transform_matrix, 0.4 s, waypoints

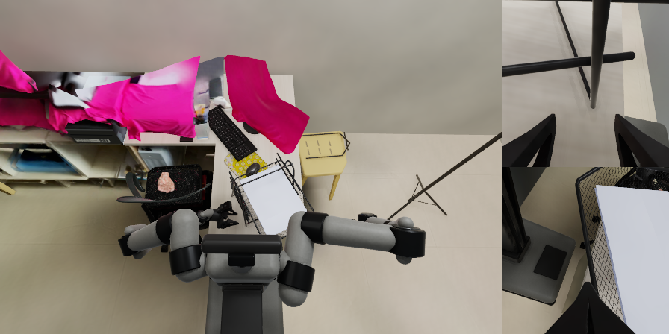R 169 -245 252, -4 78 -63, 92 27 28, 0. L 280 49 66, 3 -87 -50, -97 -13 18, 49. Camera -143 -11 1314, 50 -1 -87, 1 -100 1
right matrix: -0.387 0.921 -0.043 0.169 0.568 0.275 0.776 -0.245 0.727 0.276 -0.629 0.252; gripper: 0.000
left matrix: 0.225 -0.974 0.026 0.280 -0.483 -0.134 -0.865 0.049 0.846 0.182 -0.500 0.066; gripper: 0.049

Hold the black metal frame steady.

right matrix: -0.343 0.939 0.016 0.156 0.585 0.200 0.786 -0.231 0.735 0.279 -0.618 0.229
left matrix: 0.239 -0.970 0.049 0.276 -0.436 -0.152 -0.887 0.041 0.867 0.191 -0.460 0.057; gripper: 0.050
